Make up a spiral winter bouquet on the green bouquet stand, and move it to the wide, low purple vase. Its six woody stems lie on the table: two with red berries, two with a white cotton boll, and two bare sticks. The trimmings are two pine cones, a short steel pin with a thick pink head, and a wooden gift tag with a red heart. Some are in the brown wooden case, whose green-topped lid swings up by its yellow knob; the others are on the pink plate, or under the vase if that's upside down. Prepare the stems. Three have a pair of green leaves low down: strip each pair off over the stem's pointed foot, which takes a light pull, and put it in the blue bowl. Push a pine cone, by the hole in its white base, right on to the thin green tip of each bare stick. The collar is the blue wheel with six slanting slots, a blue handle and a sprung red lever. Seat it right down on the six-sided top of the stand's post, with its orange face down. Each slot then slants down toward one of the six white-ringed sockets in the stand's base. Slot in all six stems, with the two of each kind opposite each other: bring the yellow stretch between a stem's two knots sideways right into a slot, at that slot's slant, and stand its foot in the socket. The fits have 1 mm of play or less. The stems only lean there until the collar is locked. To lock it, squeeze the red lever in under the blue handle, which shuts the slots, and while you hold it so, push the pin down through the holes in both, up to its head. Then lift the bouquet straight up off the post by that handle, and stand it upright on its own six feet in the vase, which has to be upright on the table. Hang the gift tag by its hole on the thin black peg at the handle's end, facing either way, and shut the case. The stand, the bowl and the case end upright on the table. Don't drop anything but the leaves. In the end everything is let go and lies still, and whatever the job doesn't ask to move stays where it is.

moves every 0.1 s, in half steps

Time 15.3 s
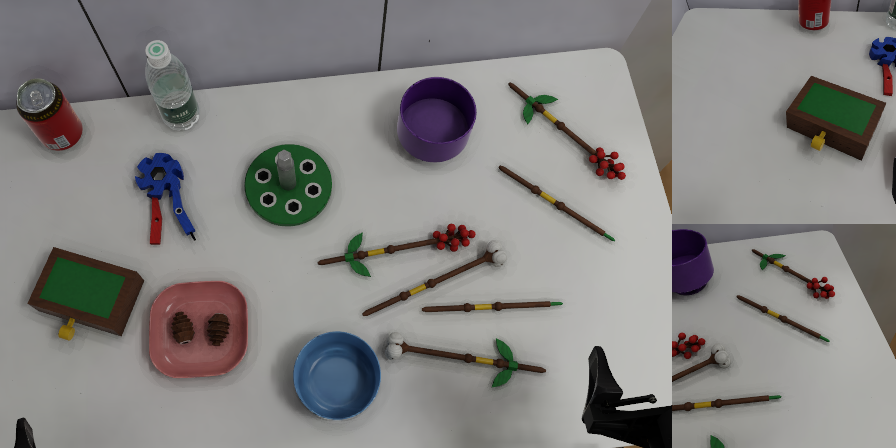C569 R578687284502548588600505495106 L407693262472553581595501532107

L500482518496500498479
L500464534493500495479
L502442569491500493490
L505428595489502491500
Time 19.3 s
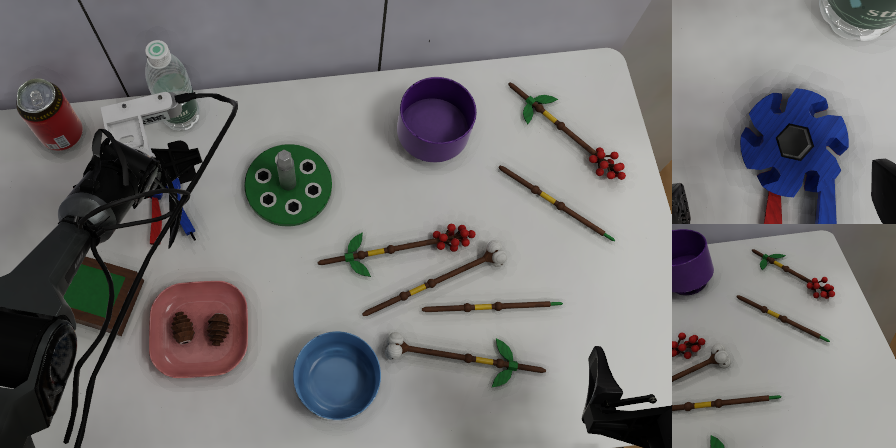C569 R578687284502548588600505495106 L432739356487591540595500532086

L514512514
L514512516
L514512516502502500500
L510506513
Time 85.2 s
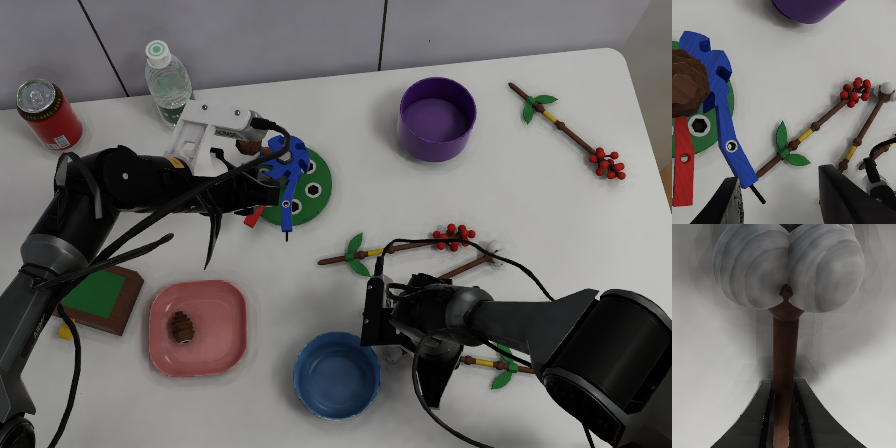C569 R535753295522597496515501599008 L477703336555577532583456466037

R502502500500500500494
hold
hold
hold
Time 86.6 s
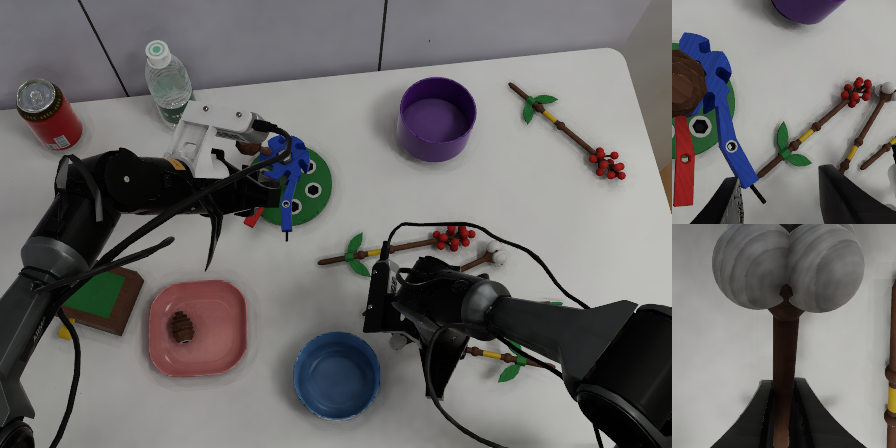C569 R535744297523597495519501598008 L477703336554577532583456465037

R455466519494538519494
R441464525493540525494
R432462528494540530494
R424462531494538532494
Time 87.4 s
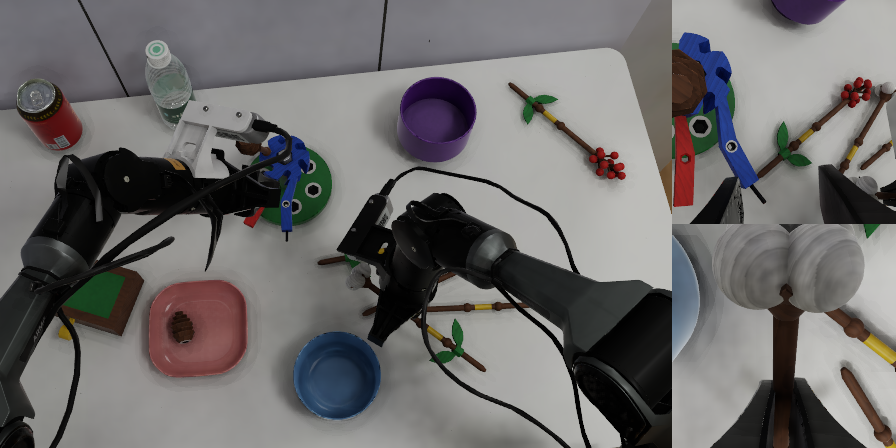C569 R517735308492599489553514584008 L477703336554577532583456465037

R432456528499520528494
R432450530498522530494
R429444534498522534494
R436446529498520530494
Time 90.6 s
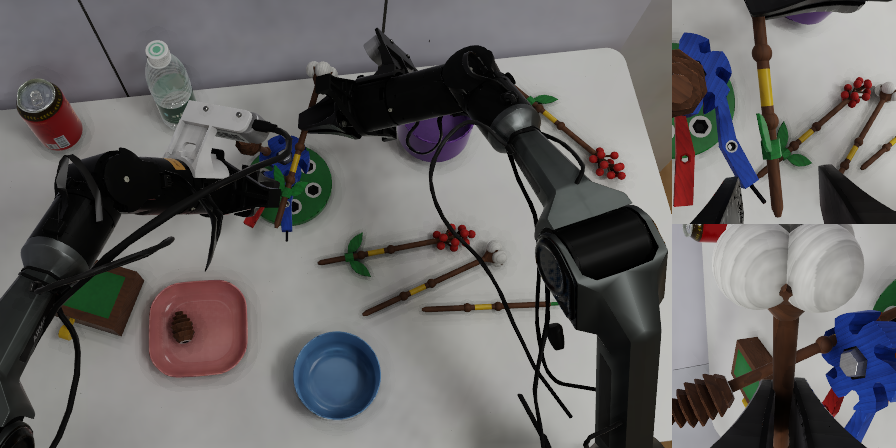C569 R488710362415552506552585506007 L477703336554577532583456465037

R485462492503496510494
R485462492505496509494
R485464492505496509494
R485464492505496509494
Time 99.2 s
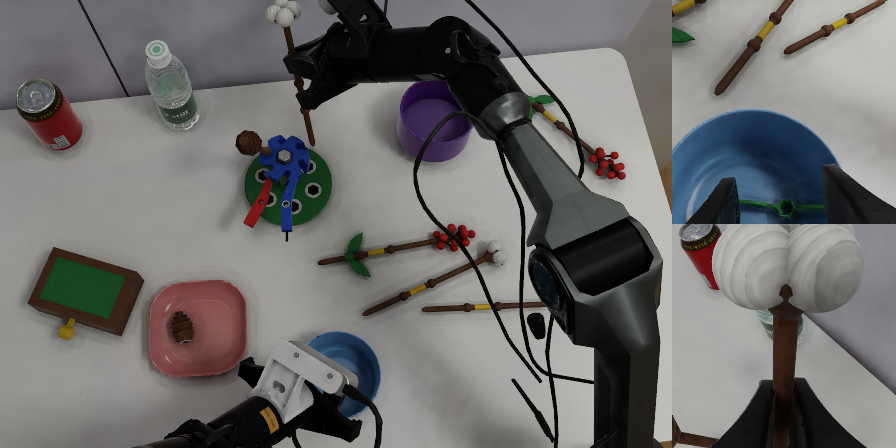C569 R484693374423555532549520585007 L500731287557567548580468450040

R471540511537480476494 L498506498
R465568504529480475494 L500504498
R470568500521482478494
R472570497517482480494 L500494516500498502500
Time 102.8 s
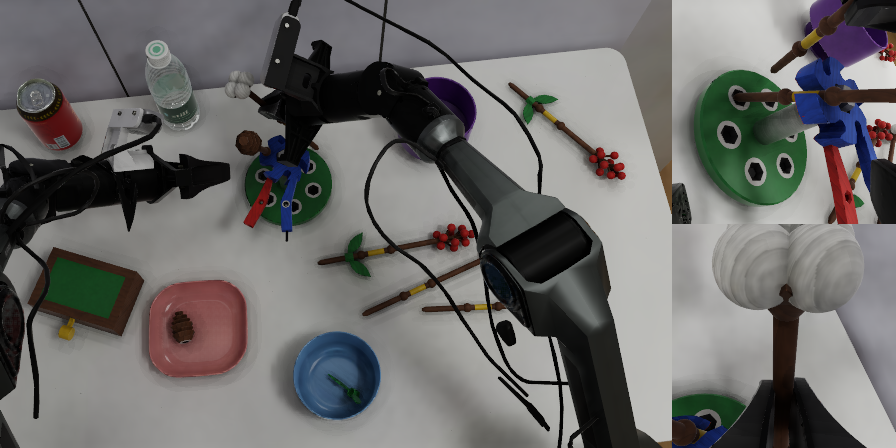C569 R474718372431567529525485596007 L457729353580550534560428466085

L486476514510500487500
L486476514510500487500
L488476515510500487500
L493476511507502489500
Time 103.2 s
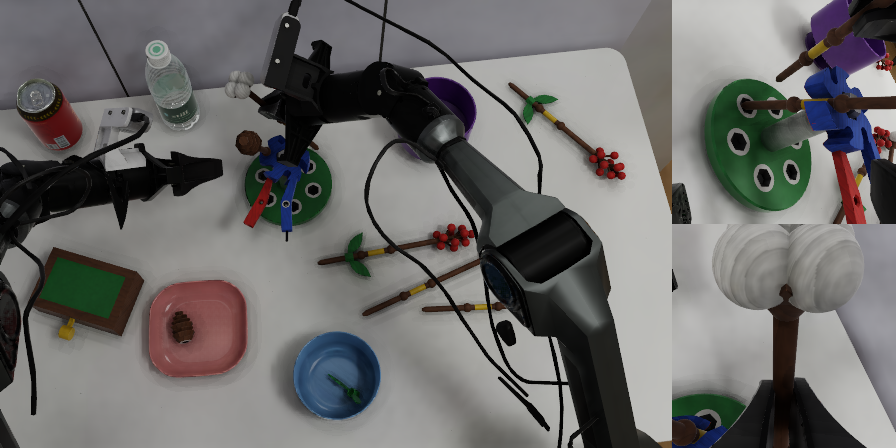C569 R474718372431567529525485596007 L455729355581547535558426466085

L497474508507502491500
L497474506507502493500
L500474504507502493500
L500474504505502493500
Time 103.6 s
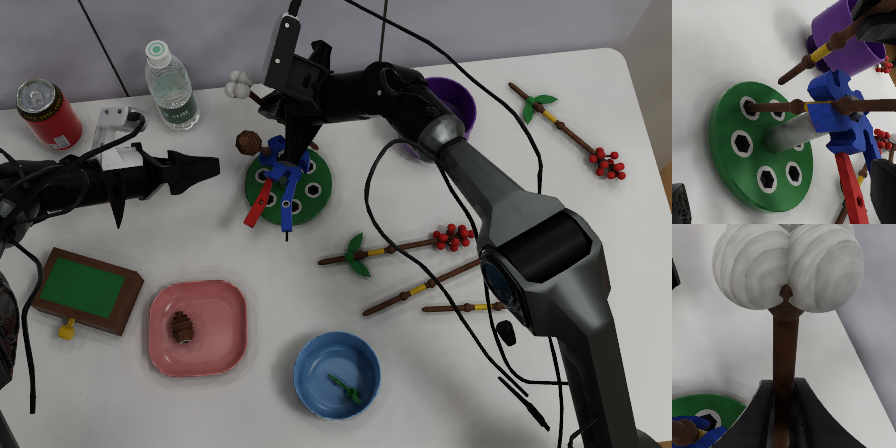C569 R474718372431567529526485596007 L454729355581546536558426465085

L500476504505502493500
L500480504505502495500
L500486504
L500492502
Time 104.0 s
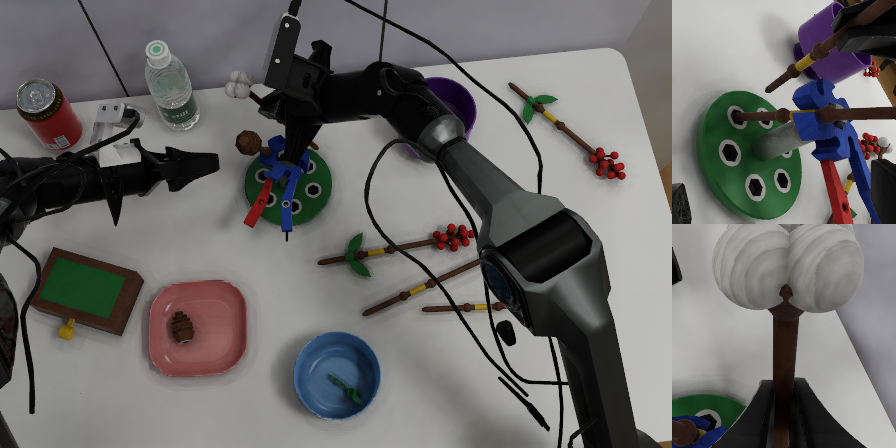C569 R474718372431567529526485596007 L455727356583544536555425463085

hold
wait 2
R502496500502500502494
R504494498501500506494
R507494495501500510494
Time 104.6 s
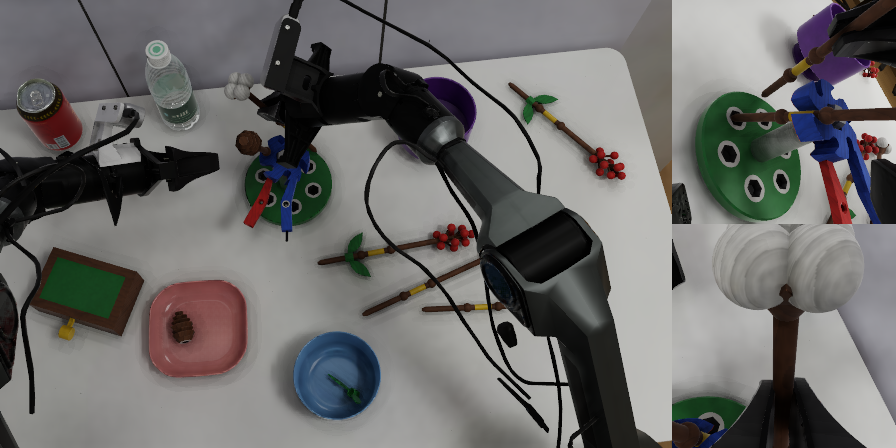C569 R474719371430566528526487596007 L455726356583543536555425463085

R511492493501500512494
R513484495503502512494
R512486497503502510494
R510488499503502506494
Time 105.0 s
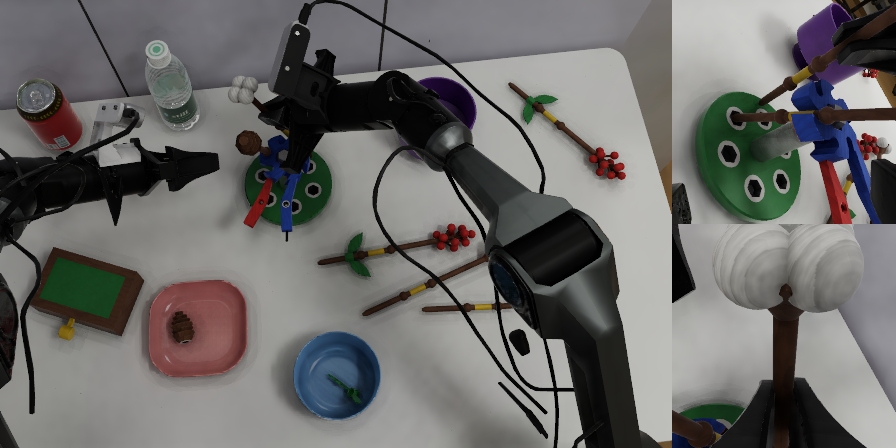C569 R474719370426561529527488596007 L455726356583543536555425463085

R508488499
R508490501
R508490501
R506490501
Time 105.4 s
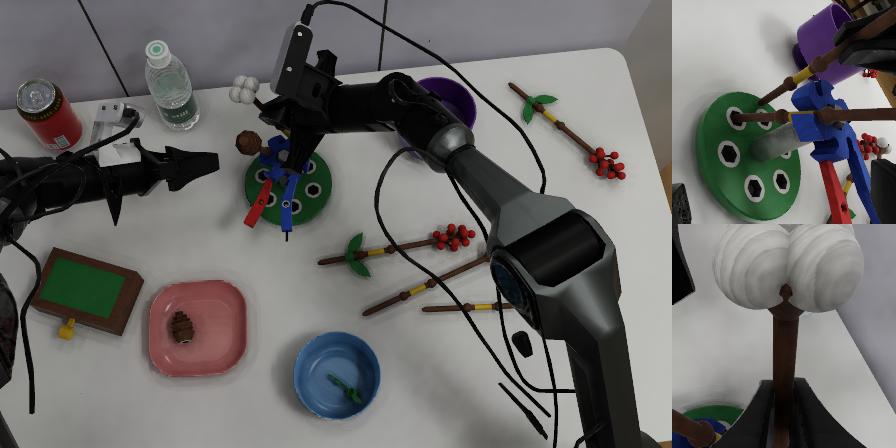C569 R474719370426560529528488595007 L455726356583543536555425463085

R506490501
R506490501
R506492501
R504494500
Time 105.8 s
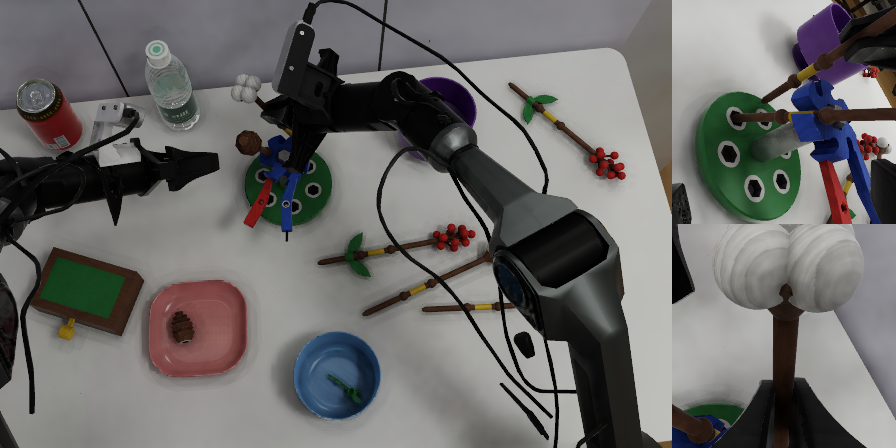C569 R475718370426560530528487595007 L455726356583543536555425463085

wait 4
R498502496498498500494
R497502492496498502494
R495502489494498503494
R493502487493498505494
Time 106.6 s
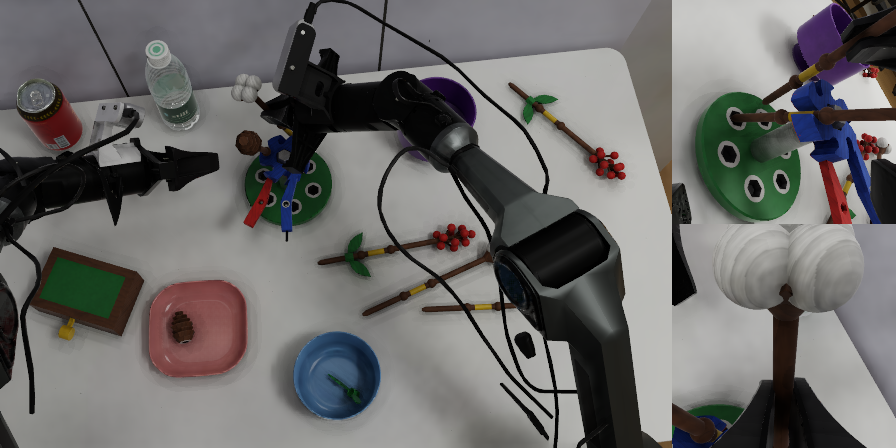C569 R475717369425560529528489595007 L455726356583543536555425463085

R493502487495500505494
R493502487
R495502489
R493500489
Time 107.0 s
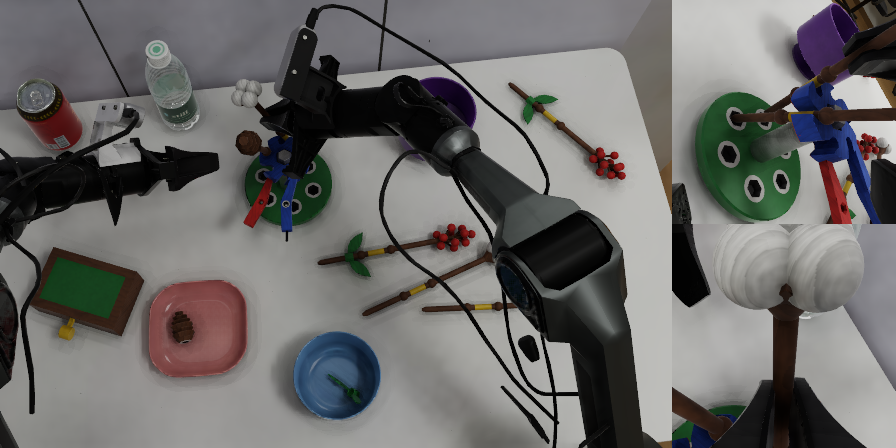C569 R475718367424559527528492596007 L455726356583543536555425463085

R495502491
R493504491504500500494
R491506491504498498494
R491508489504498497494
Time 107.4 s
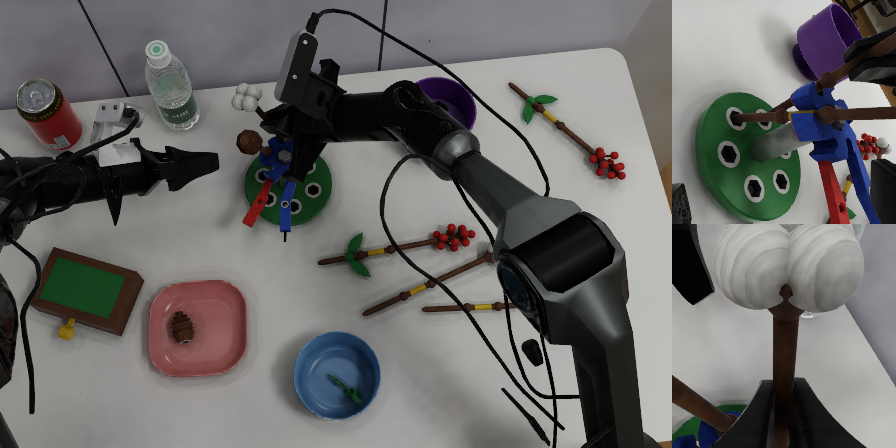C569 R475719366424559528528490596007 L455726356583543536555425463085

R493506491
R495506493504498498494
R495504495
R495502495
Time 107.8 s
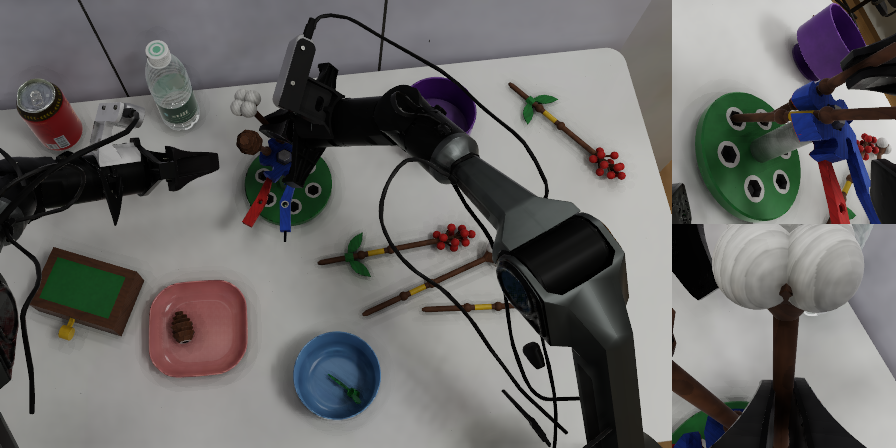C569 R475719365424559528527489596007 L455726356583543536555425463085

R494500497
R494500497
R494500497
R494500497
R496500498
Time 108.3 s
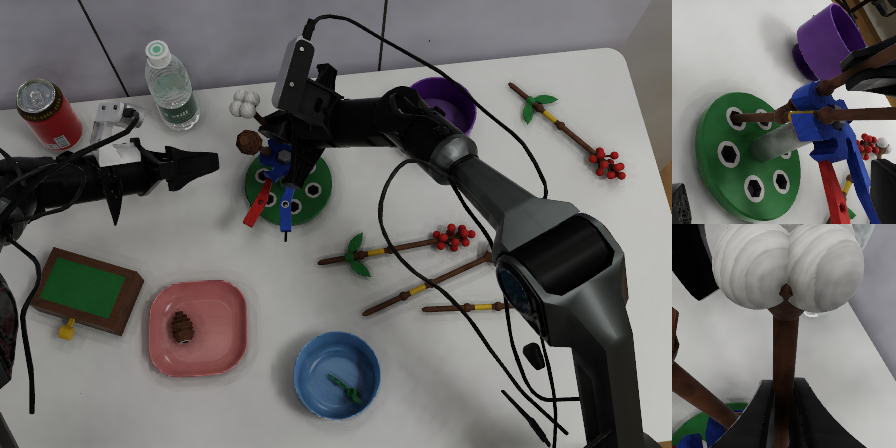C569 R474719365424559528527488596007 L455726356583543536555425463085

hold
hold
hold
R498500500500500500514
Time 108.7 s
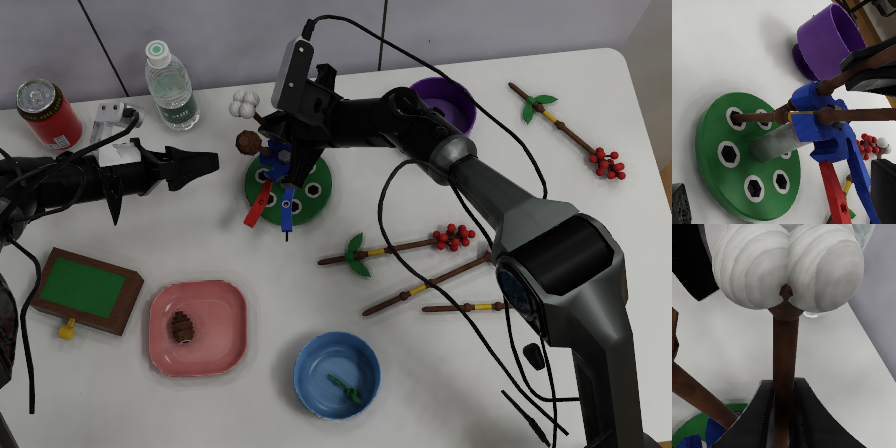C569 R474719365424559528527488596007 L455726356583543536555425463085

R498500500500500500513
R500500500500500500509
hold
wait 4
R508496499
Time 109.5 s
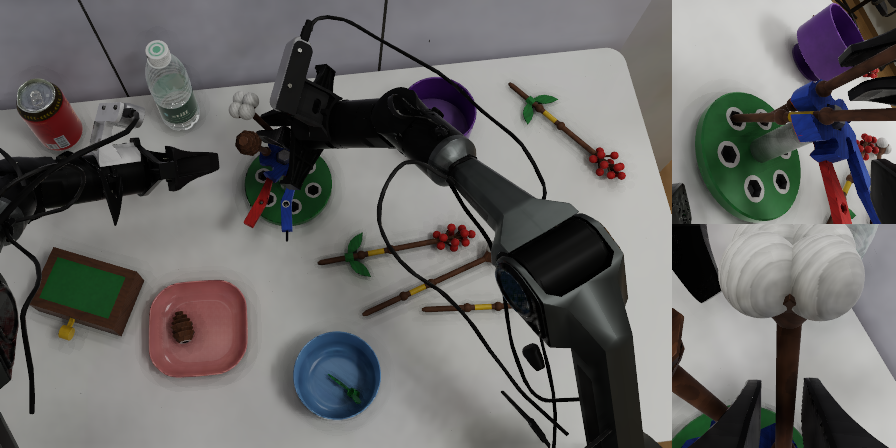C569 R474719365424559528526488596019 L455726356583543536555425463085

R515492496
R529484493
R541478493500500498500
R561478509498504496512
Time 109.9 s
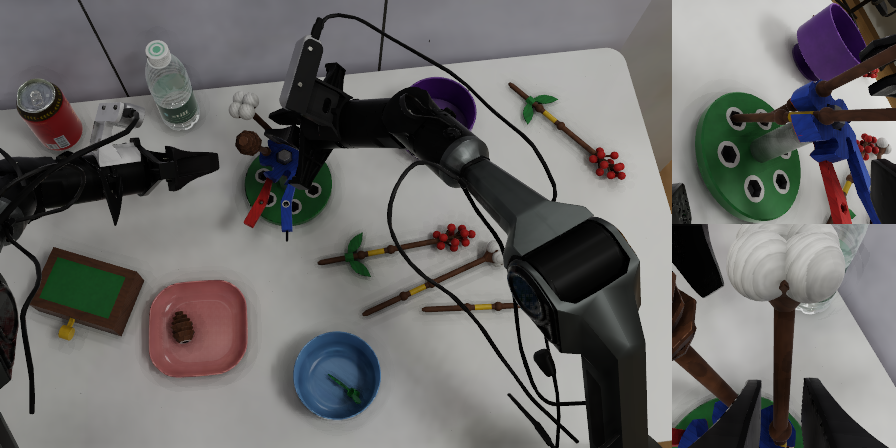C569 R478716364425559530528487595022 L455726356583543536555425463085

R574482523499506494512
R566492522497504492506
R569504526495504489500
R571510529493506489500
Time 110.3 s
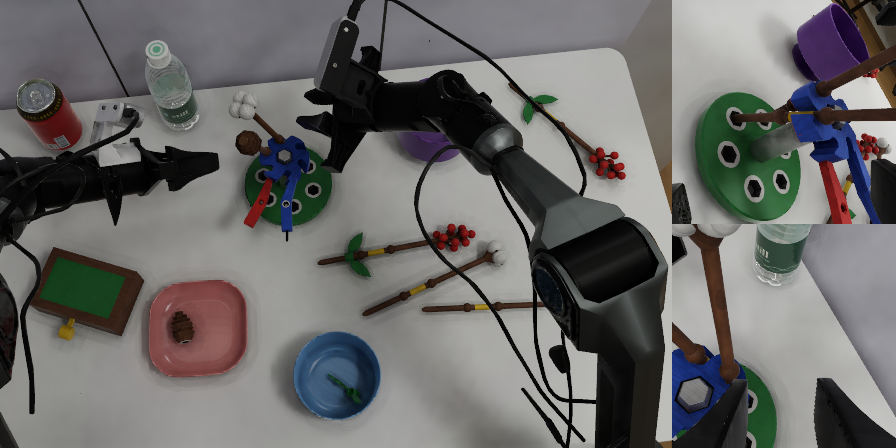C569 R488714368428561532531487594030 L455726356583543536555425463085

R577508533495506489500
R557506525497506492500
R560508523495506489500
R567510526495506489500
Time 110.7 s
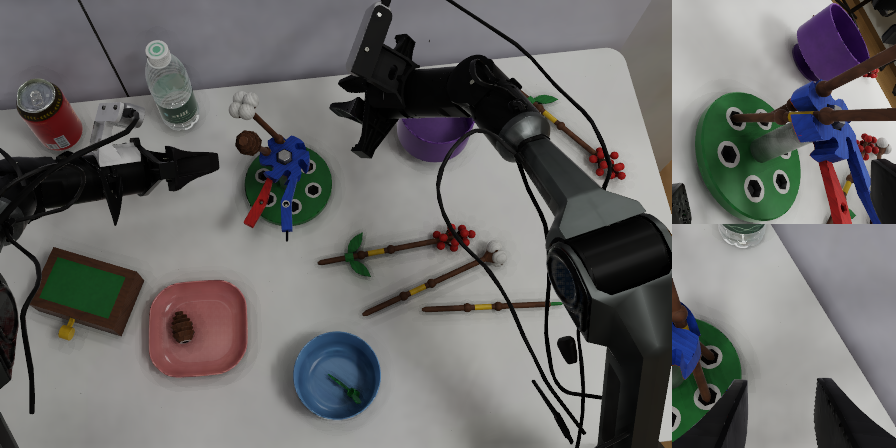C569 R500715374433566534535487593030 L455726356583543536555425463085

R575510527493508487500
R560510521495506489500
R564516520493508489500
R570520519491508489500
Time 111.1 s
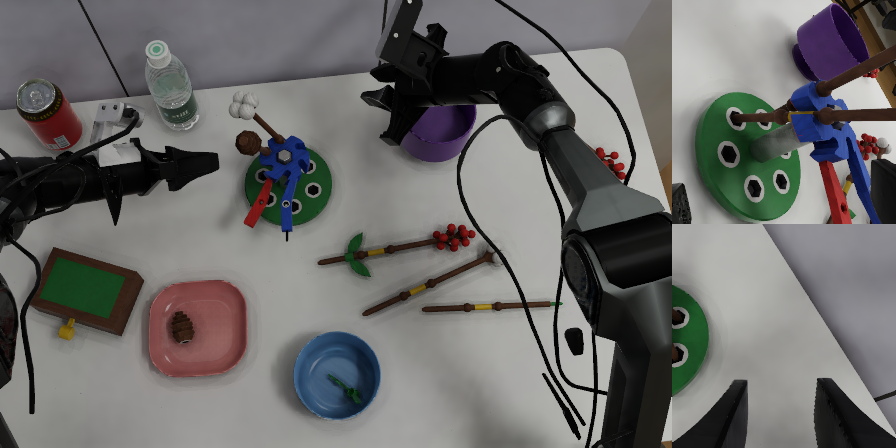C569 R510715378438569536539487591030 L455726356583543536555425463085

R580522520490510487500
R563520516491508489500
R565526514491508489500
R571532513489510489500
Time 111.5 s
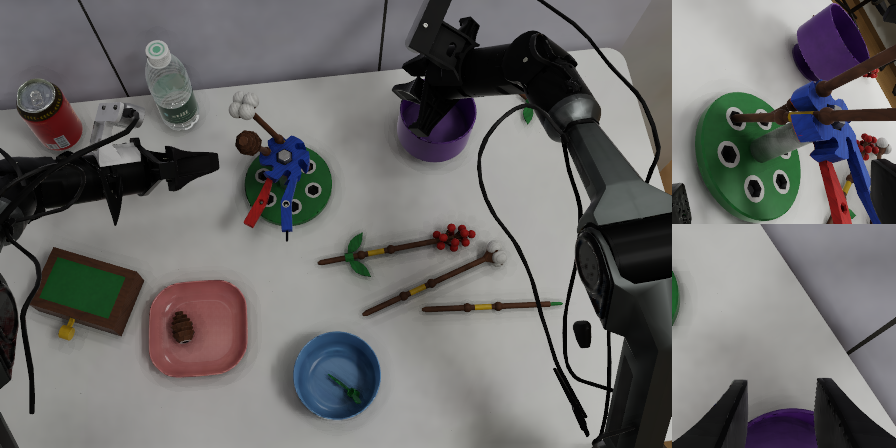C569 R521716381443574537543488590030 L455726356583543536555425463085

R581536512486510486500
R565534510487508488500
R568536508487510488500
R572538505487510488500
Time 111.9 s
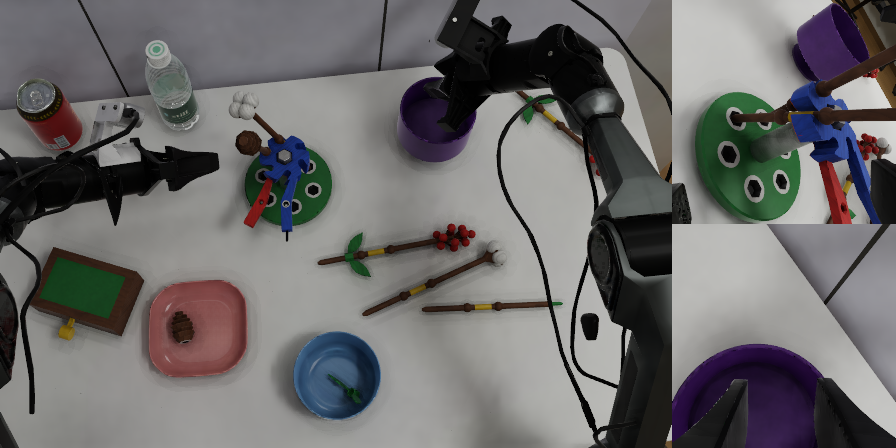C569 R532719383450578537547489587030 L455726356583543536555425463085

R582542504484512486500
R566536504487510488500
R566536500485510488500
R573540497485510488500
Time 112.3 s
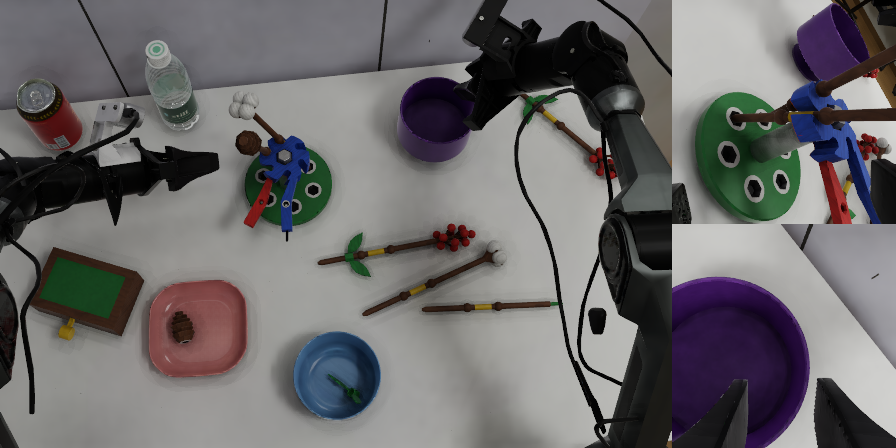C569 R543723384457583535552491585030 L455726356583543536555425463085

R583544496483512488500
R567538496485510490500
R567540494485512490500
R572542490483512488500
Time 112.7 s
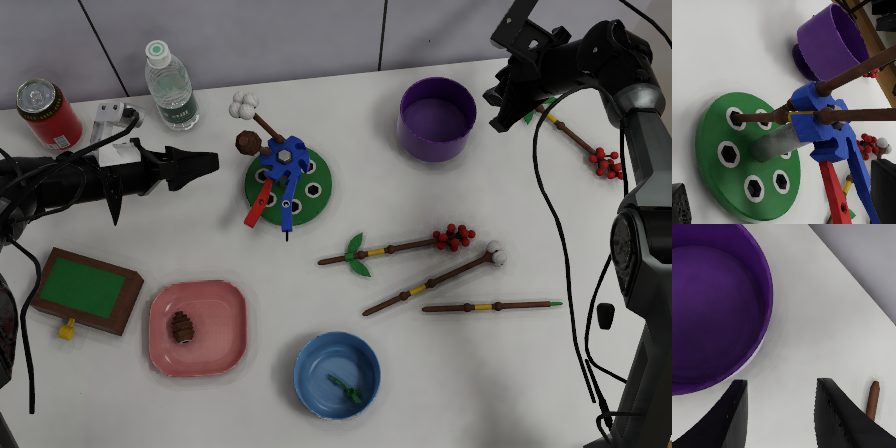C569 R554727383463587533557493582030 L455726356583543536555425463085

R584546488481514488500
R566538490485510490500
R568540486483512490500
R573540483483512490500
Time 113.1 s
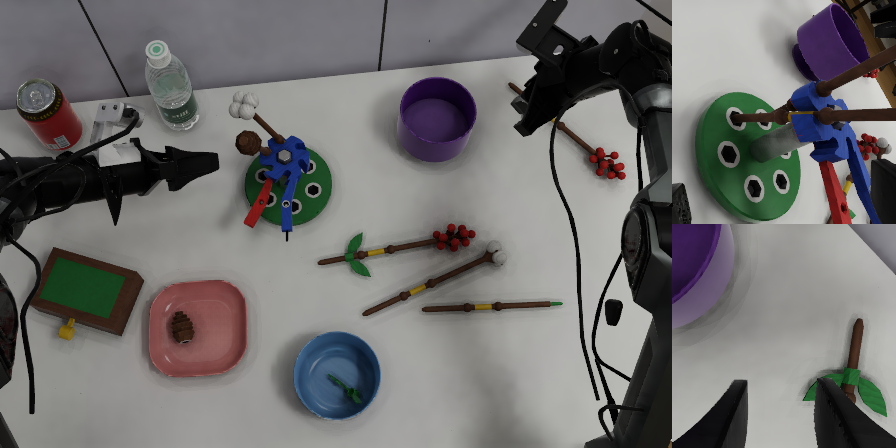C569 R565731382469591529562496578030 L455726356583543536555425463085

R583546480479514487500
R566538484483512490500
R565536482483512490500
R563536479485512490500
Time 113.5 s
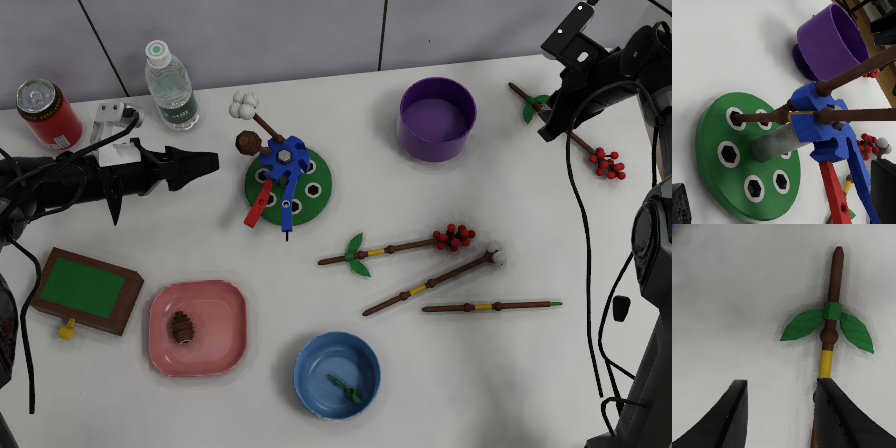C569 R574734380475593525567498574030 L455726356583543536555425463085

R563536477485512490500
R559534479485510492500
R547532479485508494500
R538530482487506494500
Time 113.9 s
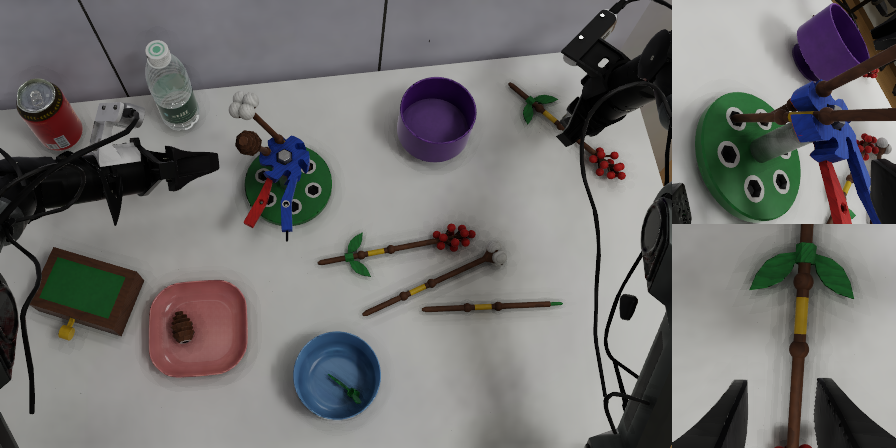C569 R584737378481596522571499570030 L455726356583543536555425463085

R532526484489506495500
R530522485491506495500
R528522487491504495500
R526522487490504497500
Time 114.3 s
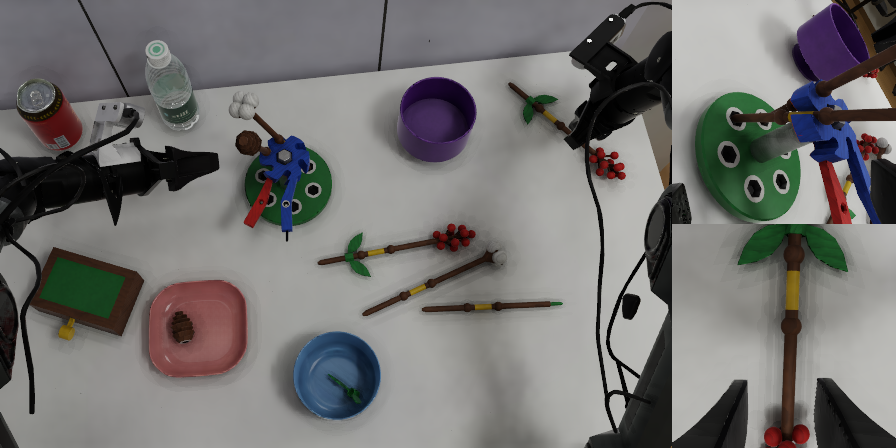C569 R587738377482596520573499568030 L455726356583543536555425463085

R526522485490504497500
R526522485490504497500
R522520486492504497500
R515520490492502497500
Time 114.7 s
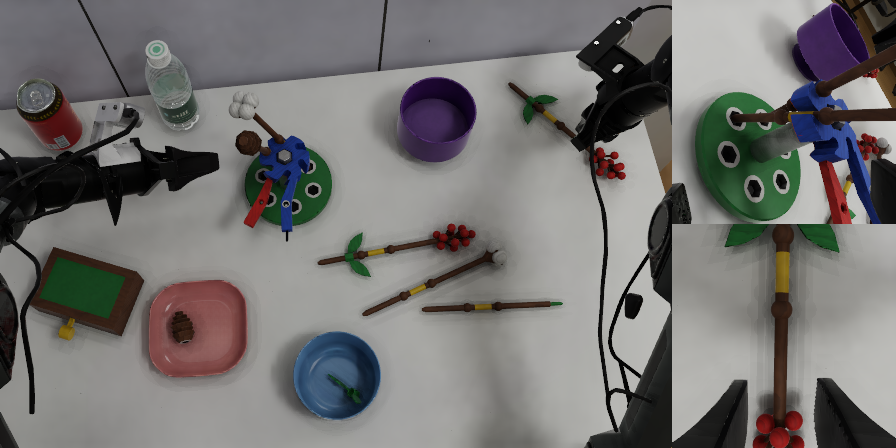C569 R589739376483597519574499567030 L455726356583543536555425463085

R511518491492502497500
R509518491492500497500
R509516491494500497500
R507516491494500499500
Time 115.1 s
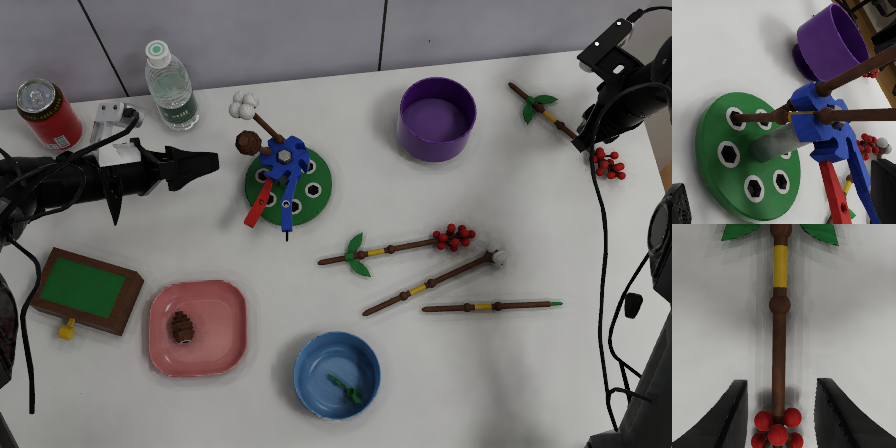C569 R590740376484597518574500567030 L455726356583543536555425463085

R507514493
R505510495
R504504498
hold
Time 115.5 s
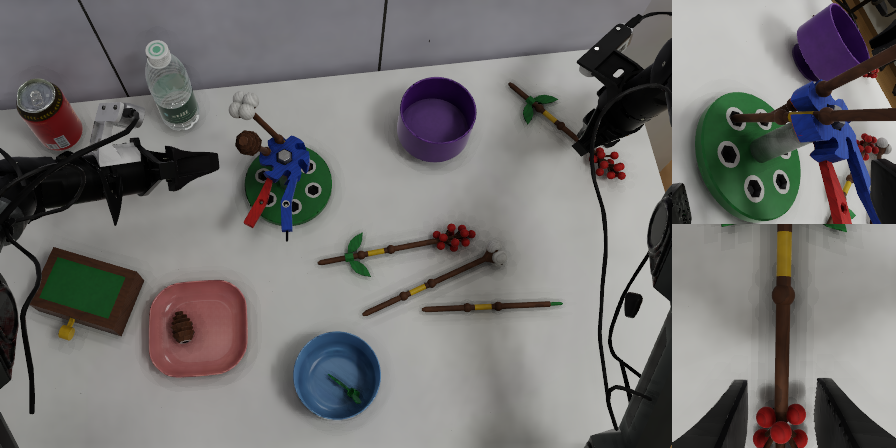C569 R590742375484597516574501567030 L455726356583543536555425463085

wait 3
R498512502
R496524503
R493540505500502500500
R491550507
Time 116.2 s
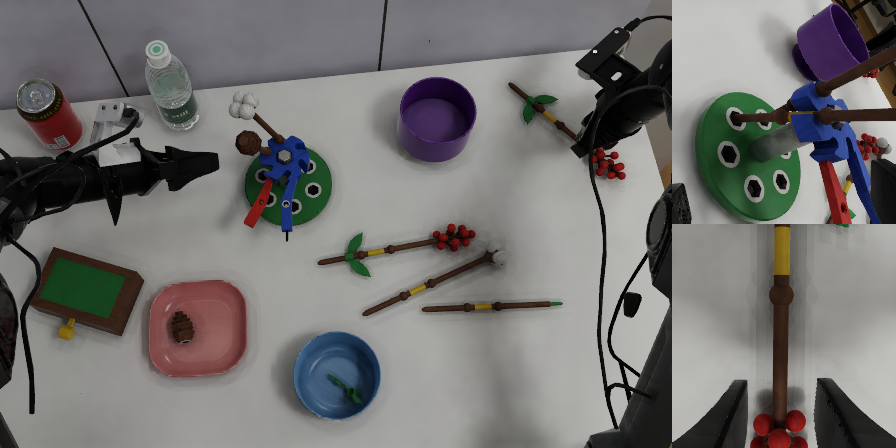C569 R591745375484598515575502566030 L455726356583543536555425463085

R489552509
R487550508
R487538508
R487530508
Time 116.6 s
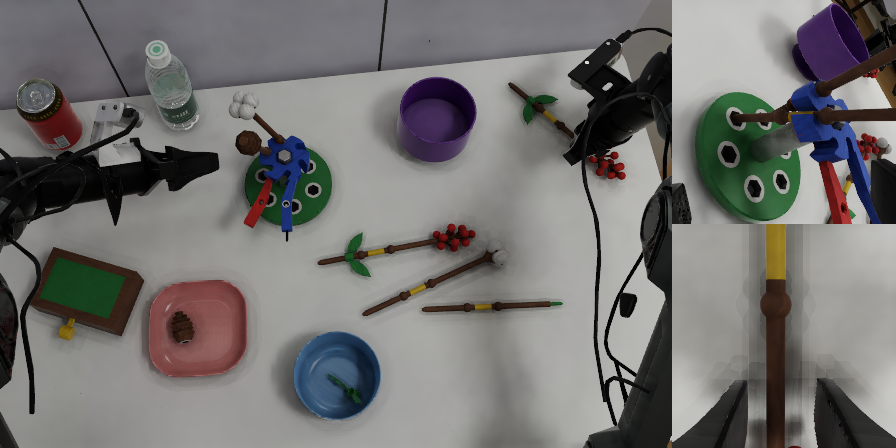C569 R590752376485598515575502566030 L455726356583543536555425463085

R489518507
R491510505
R491504505
R491502505
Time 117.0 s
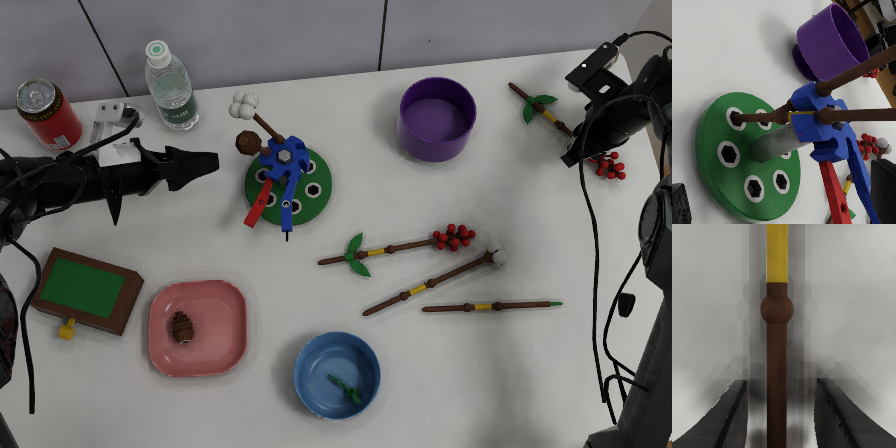C569 R590754376485598515575502566030 L455726356583543536555425463085

R491502505504500500470
R491502505504498500470
R492502503502498500485
R494500501502500500494
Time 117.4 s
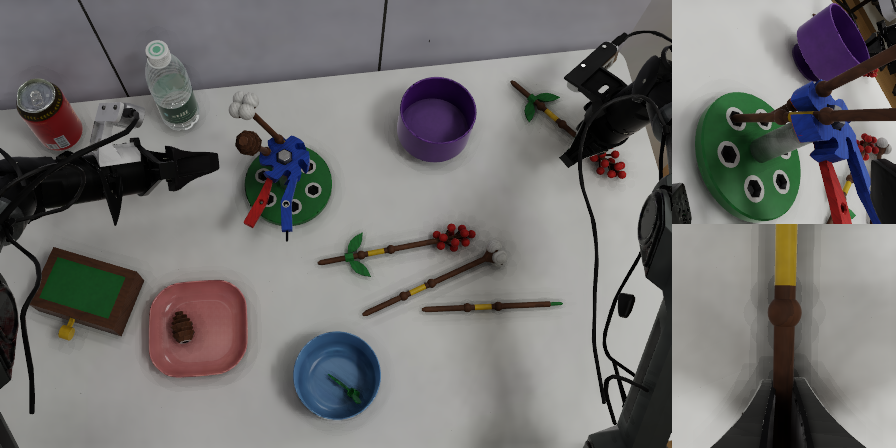C569 R590754376485598516575501566007 L455726356583543536555425463085

R494500501502500500494
R494500501502500500494
R494500501
R494500501
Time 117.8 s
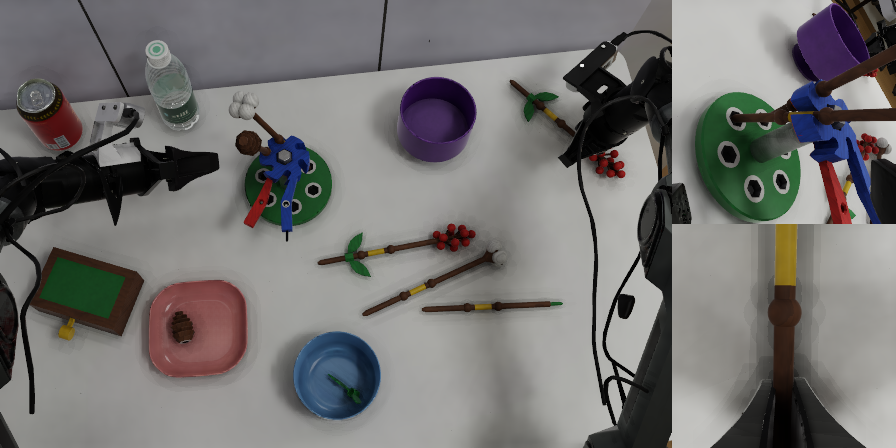C569 R590754376486598517575500566007 L455726356583543536555425463085

R496500500
hold
R500484498
R500468496
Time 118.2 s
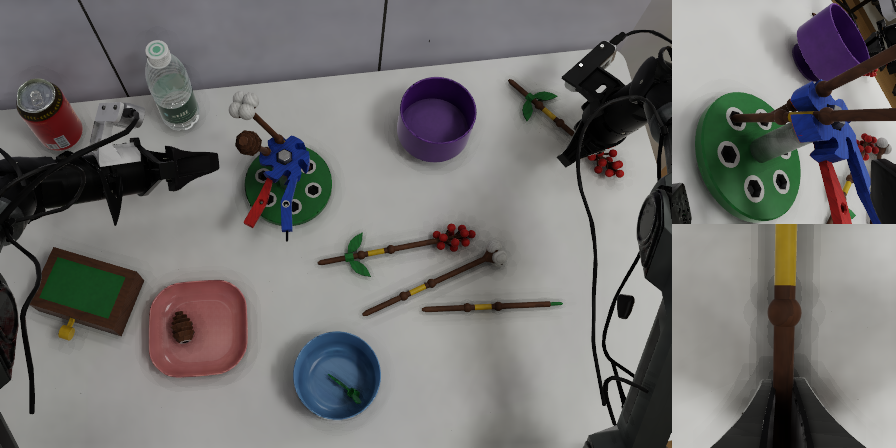C569 R589754377485597517575500566007 L455726356583543536555425463085

R493444491498500504494
R491422489
R475418475499502510494
R460424465500504516494
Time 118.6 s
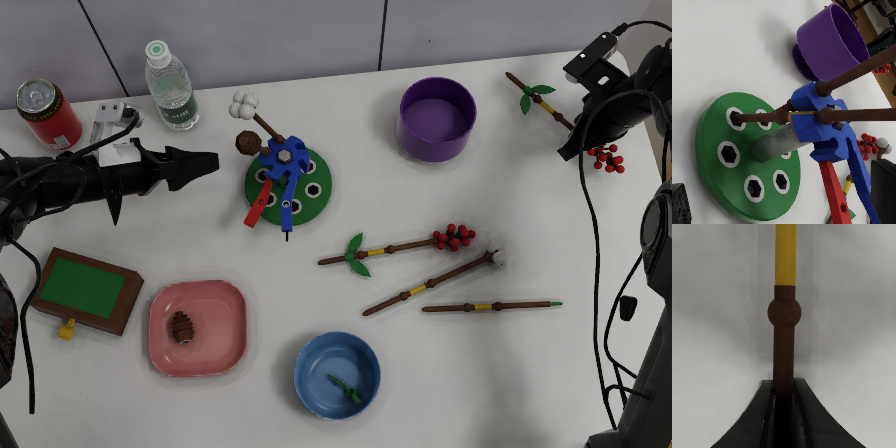C569 R585745374482597516575503566007 L455726356583543536555425463085

R460442463498502516494
R455456456498504518494
R452460450498504518494
R446458447500506520494
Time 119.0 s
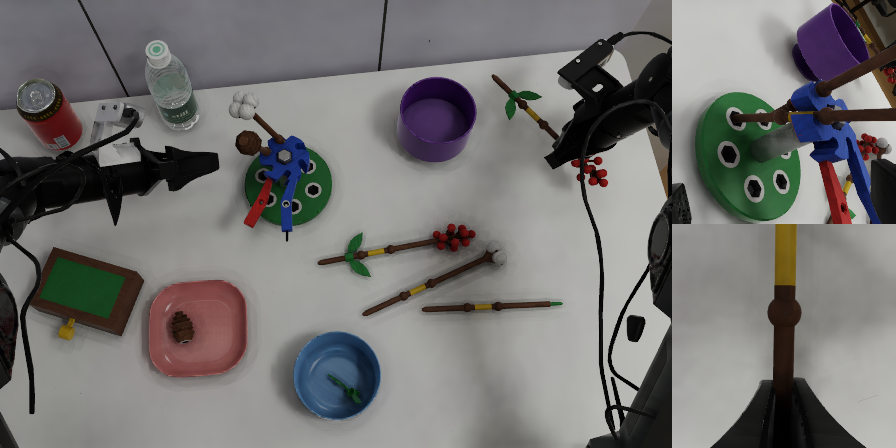C569 R576739366471595514577514563007 L455726356583543536555425463085

R446458445500504520494 L513496495498504502460
R448460447500506520494 L525494489496506503460
R448462443500506520494 L534492484493508505466
R466470464501504512494 L532494486496508503485
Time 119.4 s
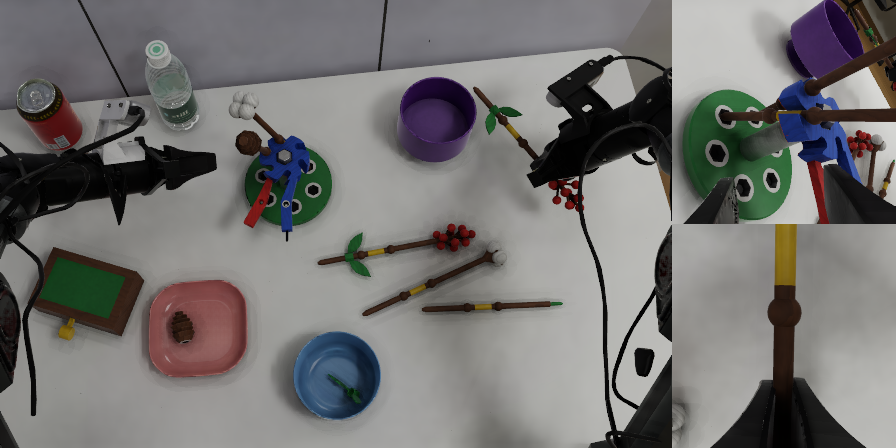C569 R566734356461591514577524559007 L457725355583545533555425463039

R468474462501504512494 L543492479493510505495
R465474454500504514494 L554488472491512505500
R457472438498506518494 L567482466487514507500
R469476458501502512494 L550490472489510505500
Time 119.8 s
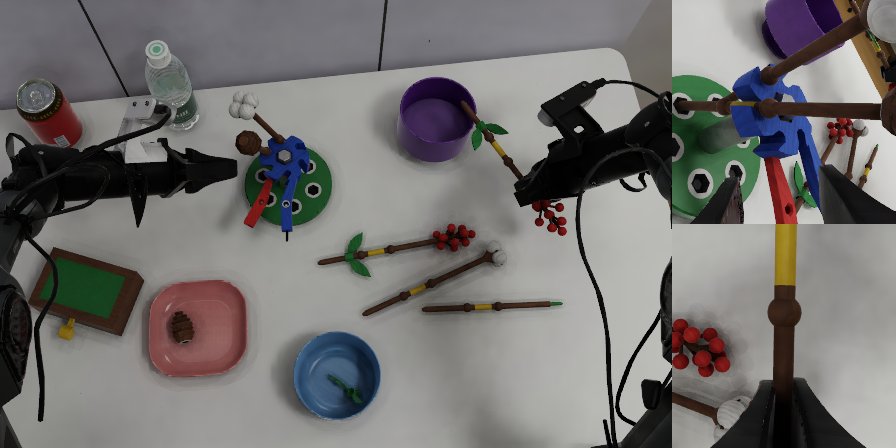C569 R560731347454588513577532555007 L465722351584547526554424464037

R471478456501504512494 L548486470490508503500
R468478450498506514494 L552480466488508503500
R459478437496506516494 L564474457484508500500
R471482456499504512494 L549484464486506500500
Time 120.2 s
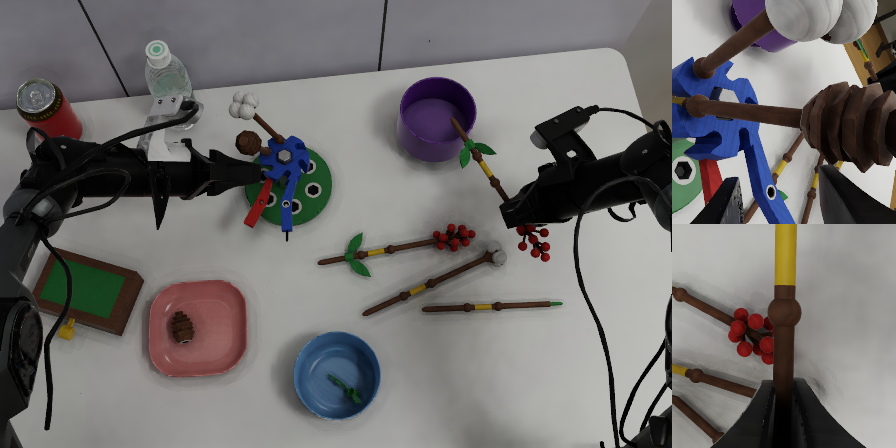C569 R553729338448584513577540551007 L474717347585548520552422466037

R471484452499504512494 L548486466486504500500
R470484444496506514494 L550482466484502502500
R464484431496508516494 L561476461482502502500
R473484452499504512494 L546486471486500502500
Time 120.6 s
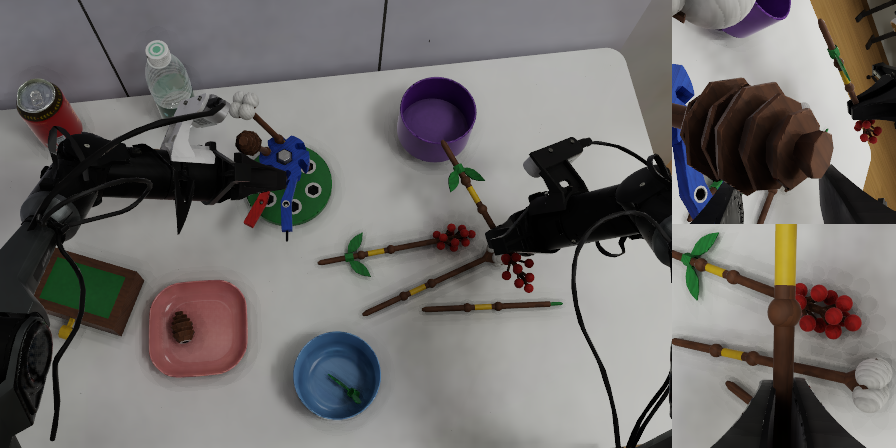C569 R548728328442581512576548545007 L482712342586549515551419471037

R475486453499506512494 L547488481487496505500
R474488445497508512494 L554488486487494508500
R468490430494510515494 L566482488487492510500
R476490451497506512494 L549486492491494507500
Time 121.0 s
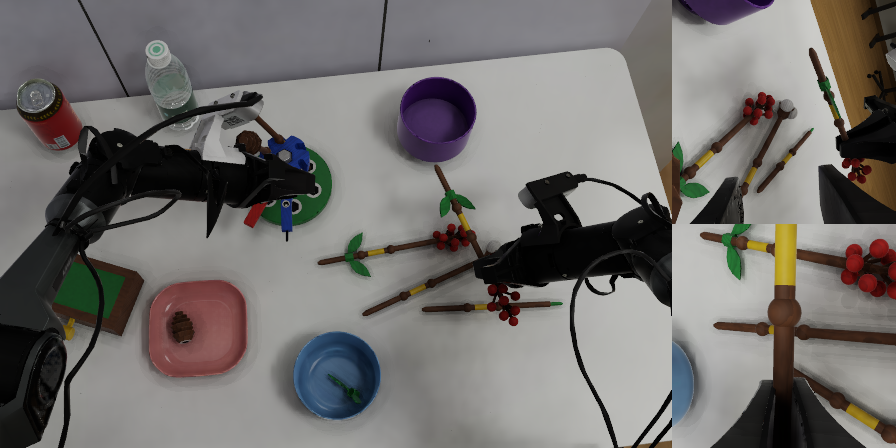C569 R543727319438577513575554539007 L490710339584552513554419478037

R478492451497506512494 L551490494491494507500
R477494443497508512494 L557494495491492507500
R473496426494510513494 L571494494491492509500
R480496449497506510494 L555500497493494507500
